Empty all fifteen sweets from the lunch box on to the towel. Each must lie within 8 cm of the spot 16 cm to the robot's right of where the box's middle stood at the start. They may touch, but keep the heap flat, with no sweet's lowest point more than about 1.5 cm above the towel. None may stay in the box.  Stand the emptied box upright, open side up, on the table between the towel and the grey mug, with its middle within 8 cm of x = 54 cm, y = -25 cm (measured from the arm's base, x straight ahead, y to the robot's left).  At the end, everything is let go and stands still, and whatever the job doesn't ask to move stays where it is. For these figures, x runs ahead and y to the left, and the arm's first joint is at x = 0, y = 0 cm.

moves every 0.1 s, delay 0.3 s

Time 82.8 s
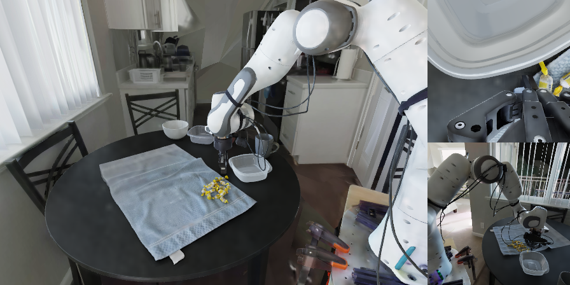C525 R510637466503600500486500401000e566495398

R494504501500501503500
R494502501500501503500
R494502501500501504500
R495501500500501503500
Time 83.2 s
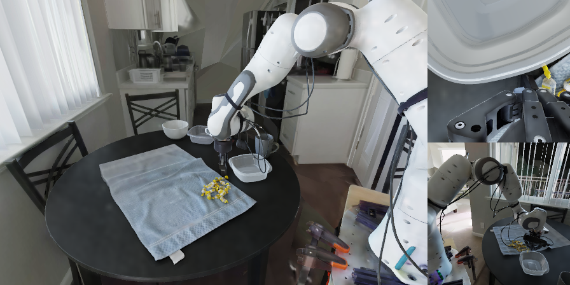C525 R510639466503600500486500401000e565497398

R496502500500501503500
R496502500500501503500
R496502500500501503500
R496502500500501503500
R496502500500501503500
R496501500500500503500
R497501500
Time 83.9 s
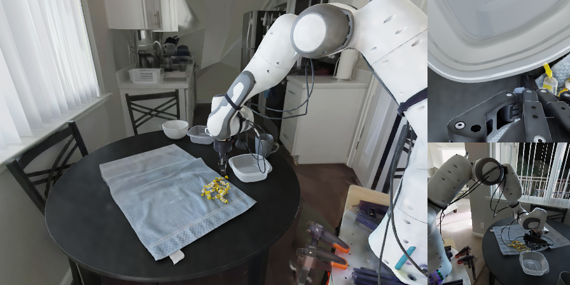C525 R510639466503600500486500401000e565497399

R498501499
hold
hold
hold
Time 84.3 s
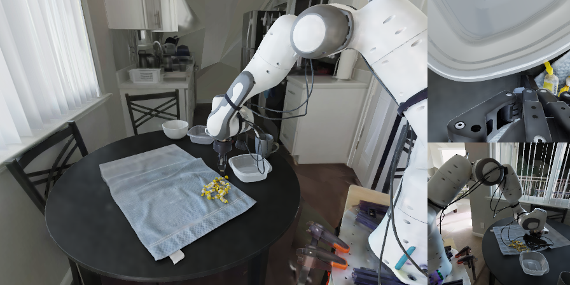C525 R509640466501600500485500401000e565497399

R497500496500501501500
R496501491500503501500
R495501487500507501500
R495501484500511500500
R497500485500510500500
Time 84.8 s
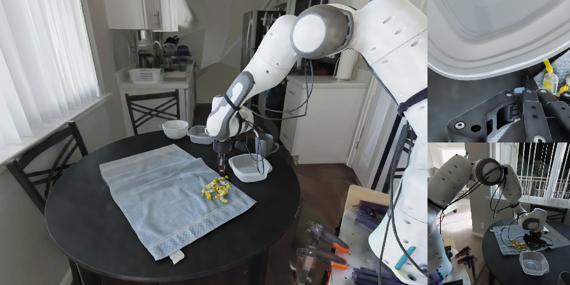C525 R508640466500600500484500401000e565497398

R498500486501509499500
R500499488501509499500
R501498488501510499500
R502497489501509499500
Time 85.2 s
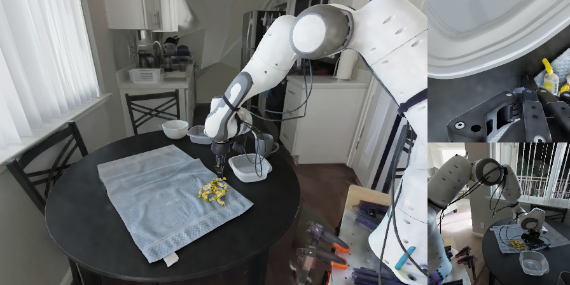C525 R506641462499600499477499403000e564497397

R502497489501507499500
R503496490501505499500
R504496491501504499500
R505496492501503499500
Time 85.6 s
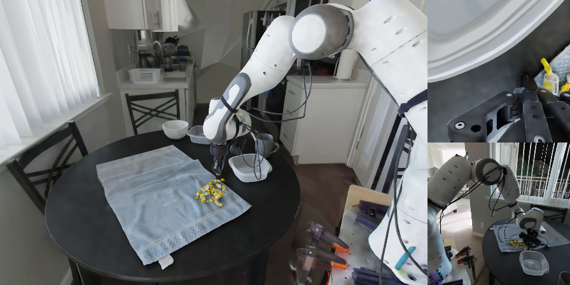C525 R504641460499600499470499405000e563497396

R506496493
R506495494
R507495494
R507495494
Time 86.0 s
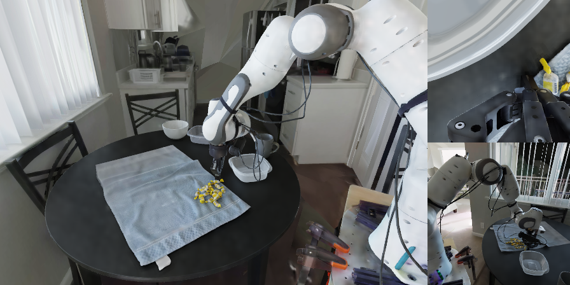C525 R504641459499600500469499405000e562497396

R507495494
R506495494
R506495494
R506495494
R505495495
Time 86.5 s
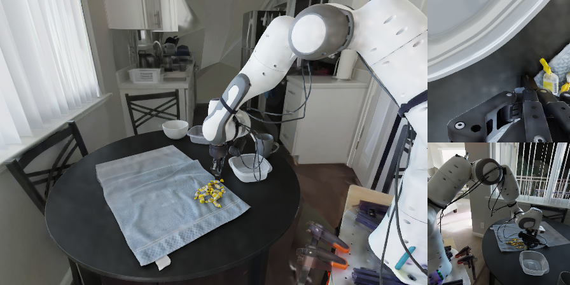C525 R504641459499600500468500405000e562497396

R505494495
R505494495
R505494495
R505494496
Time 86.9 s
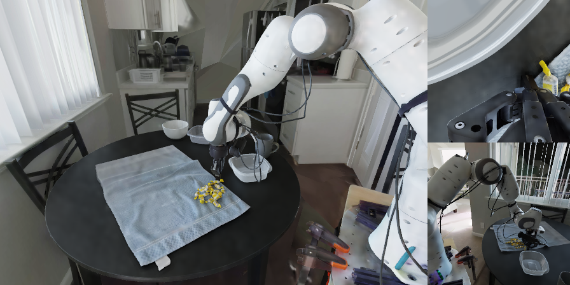C525 R504642459499600500468500405000e562497395

R504494496
R504495497
R503495498
R503496498
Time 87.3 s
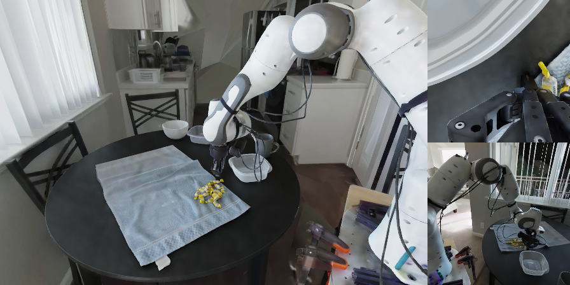C525 R505641458500600500468500405000e562497395

R503496498
R503496498
R503496498
R502496498
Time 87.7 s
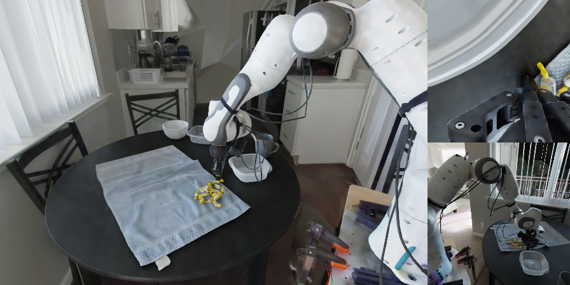C525 R505641458500600500468500405000e562497395

R502496499
R502496499
R502496499
R502497499
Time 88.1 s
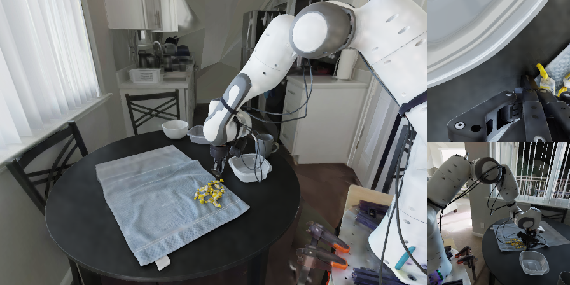C525 R505641458500600500467500405000e562496395

R502497499
R502497499
R502498499
R501498499
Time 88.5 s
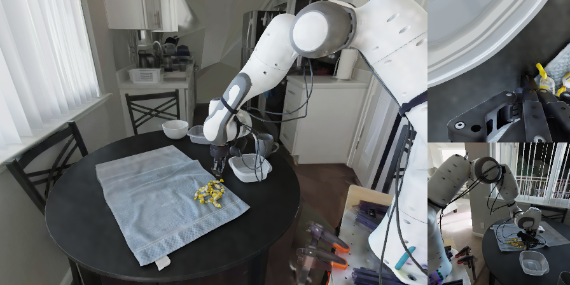C525 R505641458500600500467500405000e562496395

R501498499
R501498500
R501498500
R501498500
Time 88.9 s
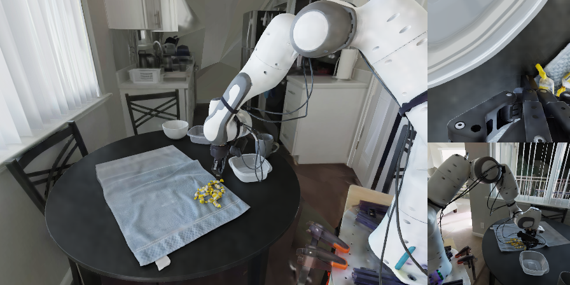C525 R505641458500600500467500406000e562496394

hold
hold
hold
hold
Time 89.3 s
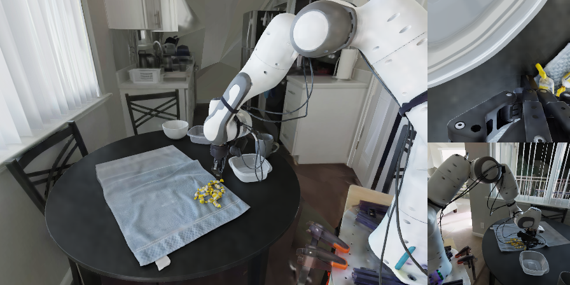C525 R505640458500600500467500406000e562496394

hold
hold
hold
R500502500
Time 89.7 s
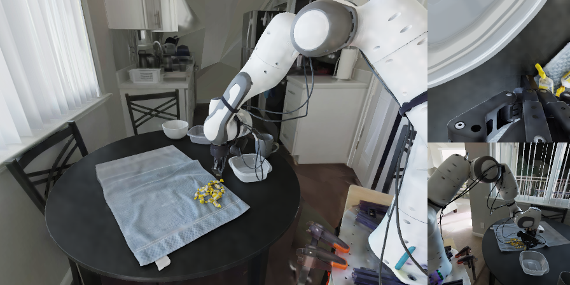C525 R505640458500600500467500406000e562495394

R500504500
R502504503
R504503506500499500500
R506503510500498500500
R507503513500497500500
R507503513500496500500
R506503513499495500500
R505503513499495500500
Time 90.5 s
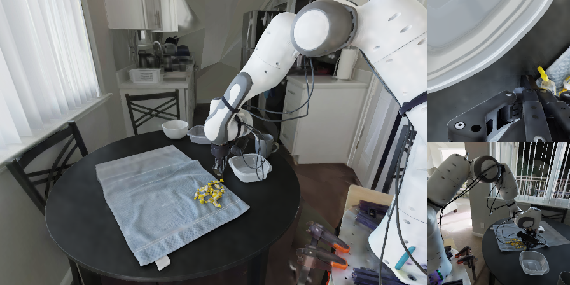C525 R507640459500600501467501406000e563495394

R504503513499495500500
R502503510499496500500
R501503510499496500500
R500503509499496500500
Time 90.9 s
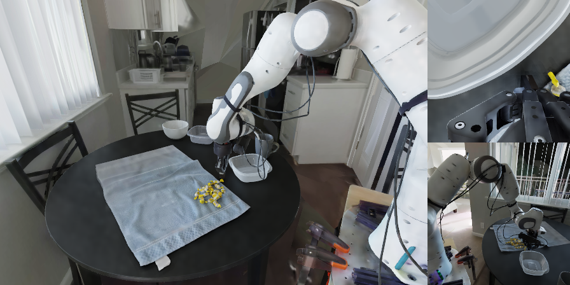C525 R509640461500600501468501405000e564495395

R499504508499496500500
R498504508499496500500
R498504507499496500500
R497504507499497500500
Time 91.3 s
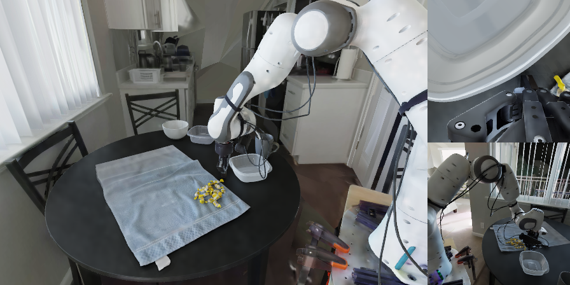C525 R510640463500600501469501405000e564495396

R497504506499497500500
R497504506499497500500
R497504506499497500500
R497504506499497500500
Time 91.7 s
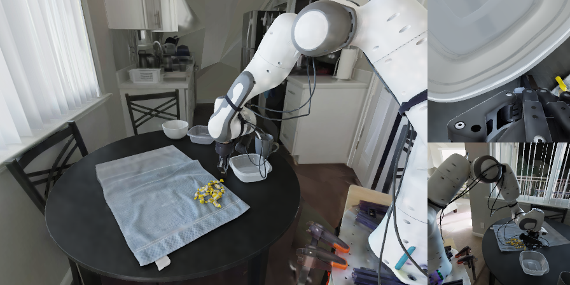C525 R511640463500600501469501405000e564495396

R497504506499497500500
R497504505
R497504504
R498504502
R498503500
R499502499
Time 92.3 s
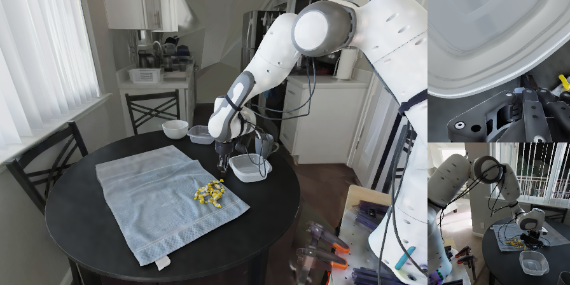C525 R510640464500600500472500404000e565496397

R499501498
hold
hold
hold
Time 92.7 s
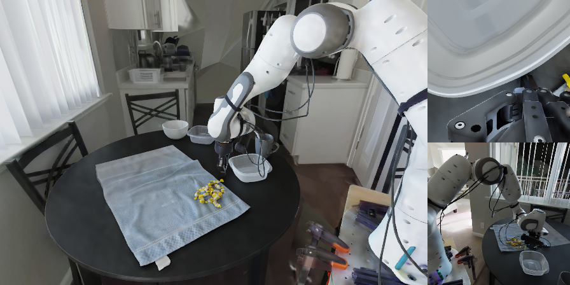C525 R510641465500600500472500404000e565497398

hold
hold
R497492500
R495483499
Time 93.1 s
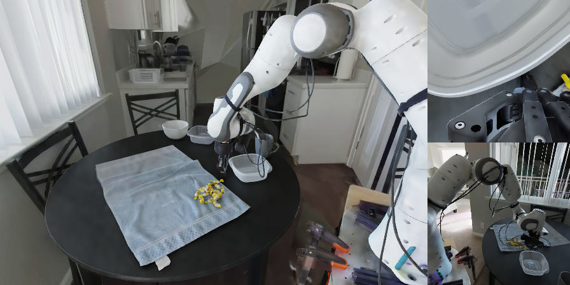C525 R510641464500600500472500404000e564497398

R485475496
R478469491
R469473486
R464479482
R465492482
R470502485
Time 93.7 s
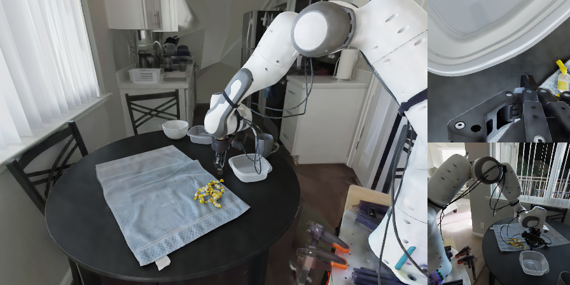C525 R504635464500600499474499404000e564496396

R476509489
R486511495
R491513499
R493513500
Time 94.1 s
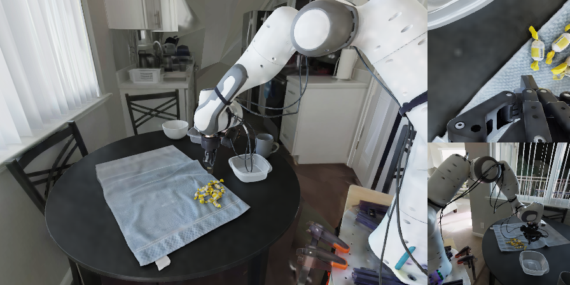C525 R494633458500600499474499403000e561496393

R493512500
R492511499
R493510499
R494510500
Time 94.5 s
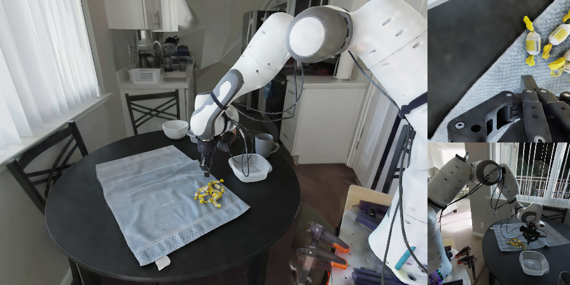C525 R492637457500600499474499404000e559499394

R495509500
R495508501
R496507501
R496505501502502501500
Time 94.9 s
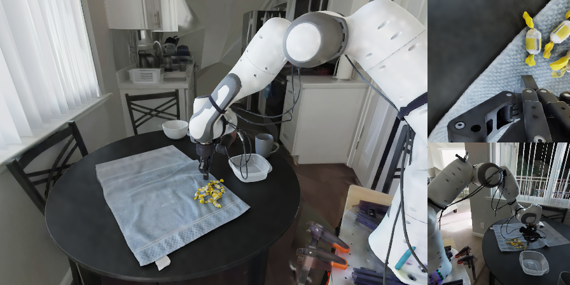C525 R491640457501600498474499404000e558501394

R496503501502502501500
R496502501502502501500
R496501501502502501500
R496502501502502501500
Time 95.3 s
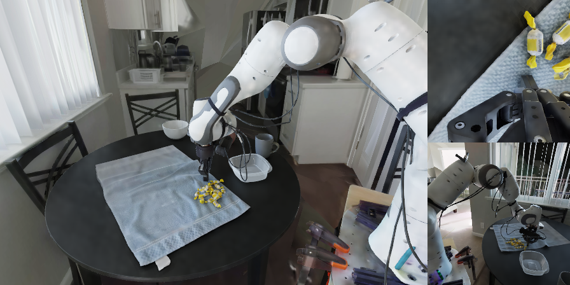C525 R491641457501600498474498404000e558503395

R496502501502502501500
R496502501502502501500
R496502501502502501500
R496501501502502501500
R496502501
R498501500
R499501500
hold
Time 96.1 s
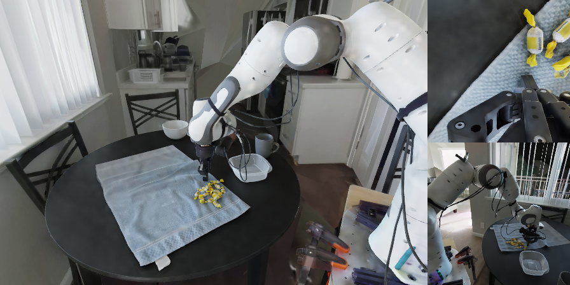C525 R490641457500600499473499404000e557503395

hold
hold
hold
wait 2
R502501500
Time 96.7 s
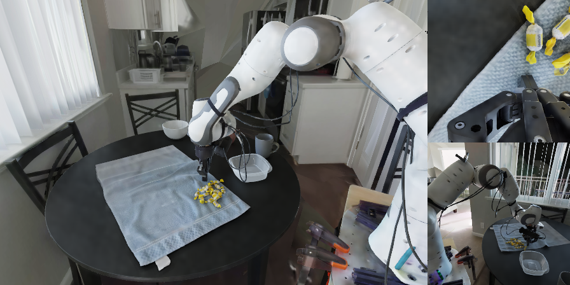C525 R490641457500600499472499404000e557503394

R502501500
R502503500
R502504500
R502505500
R503505501
R505505503
R507505506
R511505509500498500500
R513505511
R514505512
R515505512
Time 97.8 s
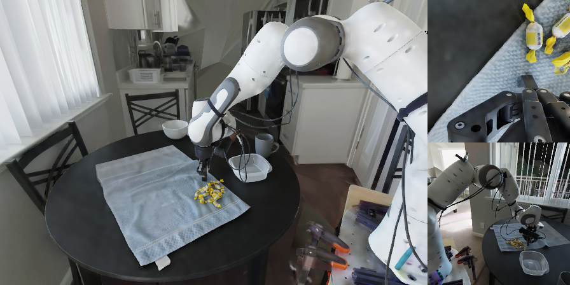C525 R490641457500600500472500404000e557503395

R515505511500497499500
R515505510500496499500
R512505507499496499500
R511505506499497500500
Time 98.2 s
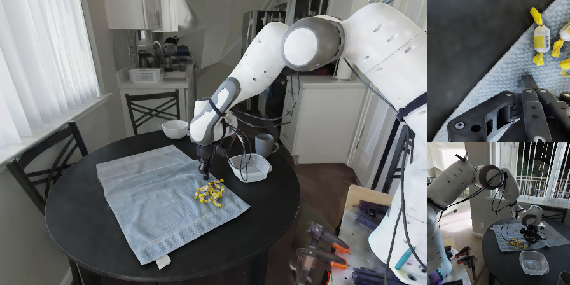C525 R492641460500600501472500404000e558503395

R511505506499497500500
R510505505499497500500
R510505504
R509505502
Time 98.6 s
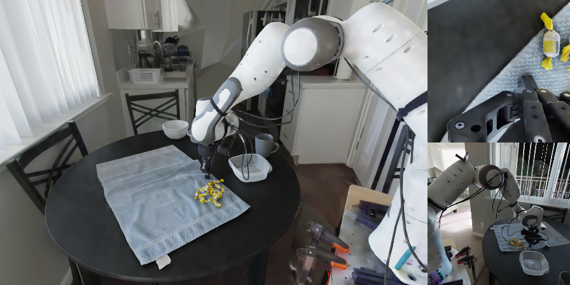C525 R493641462500600501473501404000e558503396

R508505502
R508505501
R508505501
R508505501
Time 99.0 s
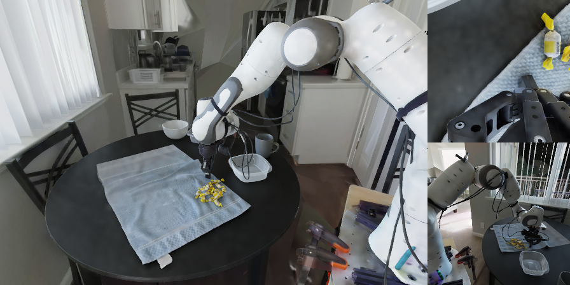C525 R493641462500600501473501404000e559503396

R508505501
R508505501
R507505501
R506505500
R505505498
R505505498
R504505497
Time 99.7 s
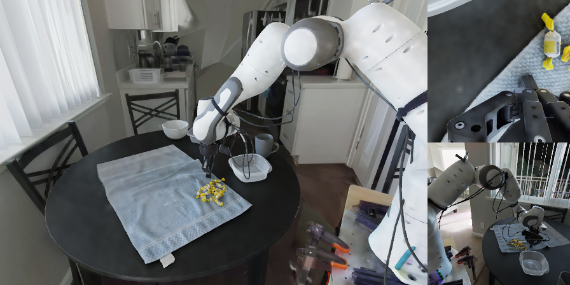C525 R494641463500600501475501403000e559503397

R504504497
R504504497
R504504497
R504504497
R504504497
R504504497
R504504497
R504504497
R504504497
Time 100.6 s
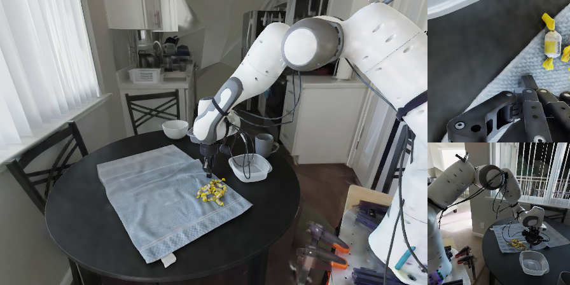C525 R494642464499600501475501403000e559503397

R504504497
R504504497
R505504500
R506504502
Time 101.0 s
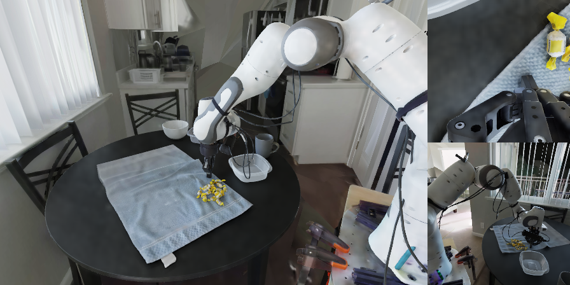C525 R494642464499600501475501403000e559503397

R507504504
R508504506
R507504505
R505504504
R504504502
R503504501
R502504501
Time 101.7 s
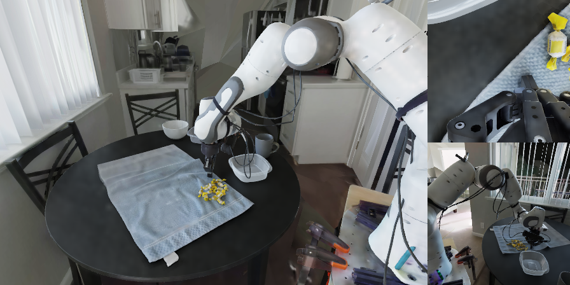C525 R496642465499600501476501403000e560503398

R502504501
R502504501
R502504501
R502504501
R502504501
R502504501
R502504501
R502504501
R501498500
R500491500
R500477500
R500462499
R501441496503501499540
R502423493506501499540
R504413482511503498540
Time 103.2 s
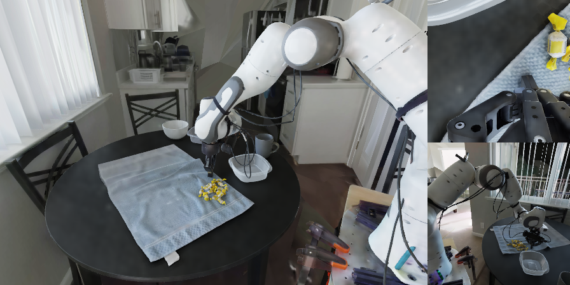C525 R496641465499600501476501403000e560501397

R505430478509503498540
R506432469511504499540
R508442465510504500540
R510445463511504500540
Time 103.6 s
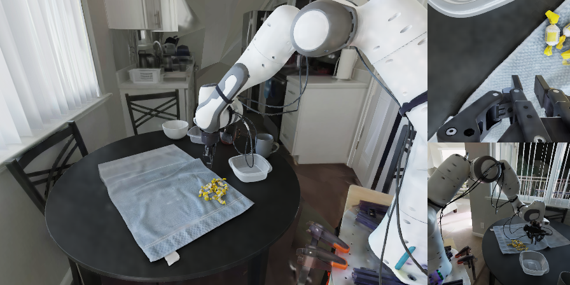C525 R495624466500600510477509403031e563492391

R509452463508504501537
R508458465505504501528
R507467473503503502519
R506473481502503502509
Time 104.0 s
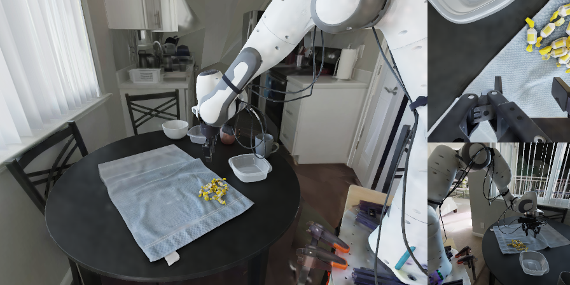C525 R497612457502598520476520405069e567482381

R504479489501503502500
R502482494501503502500
R500483497501503502500
R498484497502503502500
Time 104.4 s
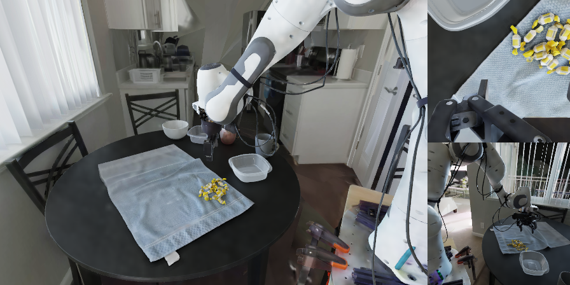C525 R499607451502598521476521405088e570477376

R497484497502503502500
R497484497501503502500
R497484497501502502500
R497483497501502502500
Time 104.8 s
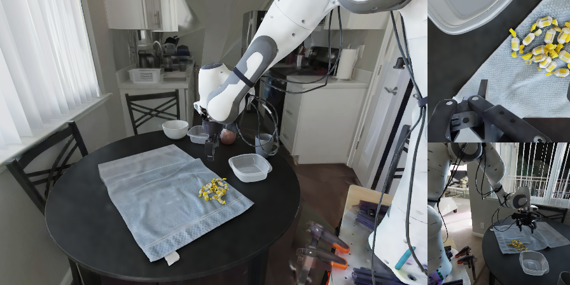C525 R499607451502598521476521405088e571476375

R497483497501502502500
R497483497501502502500
R497484497501502502500
R497484497501502502500
R498485497501502502500
R499488498
R499490498
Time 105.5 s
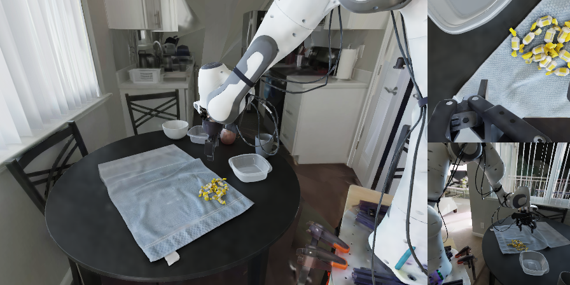C525 R499606451502598522475521405088e571476375

R499490498
R499490498
R498490498
R498490498
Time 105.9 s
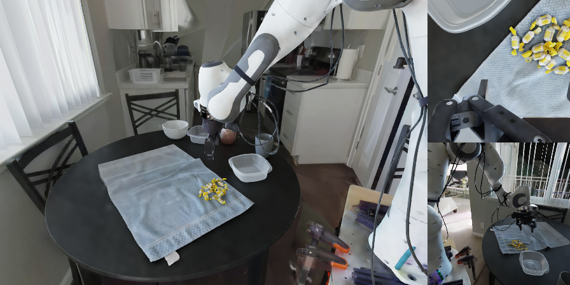C525 R499606450502598522475521405088e572475375

R498490498
R498490498
R498490498
R499491498
R500494498
R501497499
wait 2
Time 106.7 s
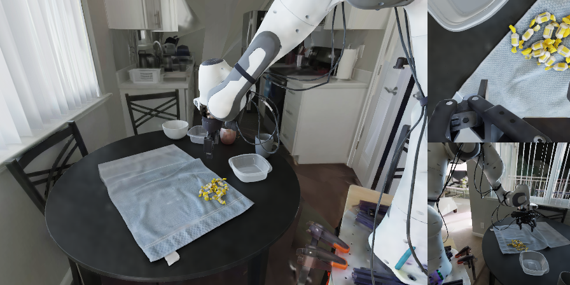C525 R498603450501597522474522406088e573474374

hold
hold
hold
hold
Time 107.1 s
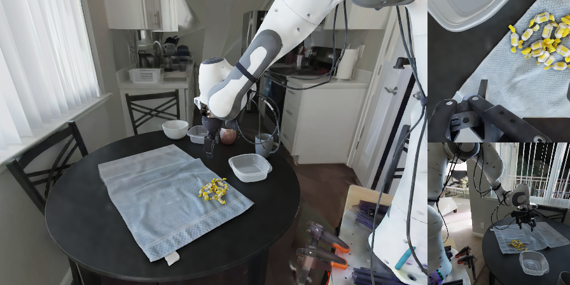C525 R499603450501597522474522406088e573474374

hold
hold
hold
hold
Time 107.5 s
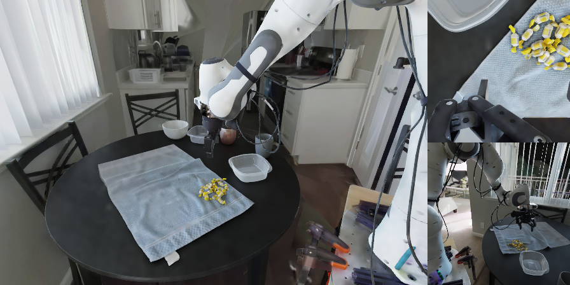C525 R499603450501597522473522406088e573474374

hold
hold
hold
hold
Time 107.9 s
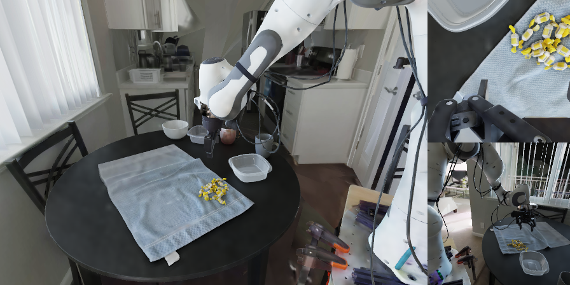C525 R499603450501597522473522406088e573474374

done
